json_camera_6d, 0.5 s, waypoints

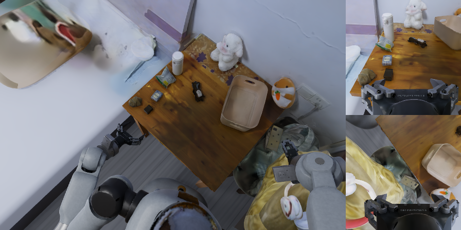R 420 164 823, 22 6 97, -20 -97 11, 102. L -177 65 1132, 51 -41 76, 78 58 -22, 102. Camera 1268, 0 -33 -94
{"right": {"position": [0.420, 0.164, 0.823], "rotation": [-0.954, 0.216, 0.206, -0.197, -0.974, 0.108], "gripper": 0.102}, "left": {"position": [-0.177, 0.065, 1.132], "rotation": [0.352, -0.704, -0.617, 0.785, 0.581, -0.216], "gripper": 0.102}}

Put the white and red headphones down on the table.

{"right": {"position": [0.461, 0.237, 0.788], "rotation": [-0.889, 0.348, 0.296, -0.251, -0.913, 0.320], "gripper": 0.102}, "left": {"position": [-0.177, 0.065, 1.132], "rotation": [0.352, -0.704, -0.617, 0.785, 0.581, -0.216], "gripper": 0.102}}
